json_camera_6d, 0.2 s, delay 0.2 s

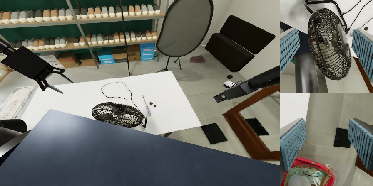R 444 21 527, 21 25 94, 88 -47 -7, 49. L -383 -32 496, 52 58 63, 56 -79 27, 61. Base. Head 13 54. Camera 728, 0 -58 -81
{"right": {"position": [0.444, 0.021, 0.527], "rotation": [-0.431, -0.843, 0.323, 0.878, -0.474, -0.067], "gripper": 0.049}, "left": {"position": [-0.383, -0.032, 0.496], "rotation": [-0.649, -0.208, 0.732, 0.556, -0.786, 0.270], "gripper": 0.061}, "base": [0.000, 0.000, 0.000], "head": [0.231, 0.949]}

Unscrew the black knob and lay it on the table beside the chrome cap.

{"right": {"position": [0.359, 0.046, 0.588], "rotation": [-0.467, -0.846, 0.257, 0.876, -0.482, 0.006], "gripper": 0.049}, "left": {"position": [-0.371, 0.005, 0.526], "rotation": [-0.587, 0.089, 0.804, 0.421, -0.815, 0.398], "gripper": 0.050}, "base": [0.000, 0.000, 0.001], "head": [0.231, 0.949]}
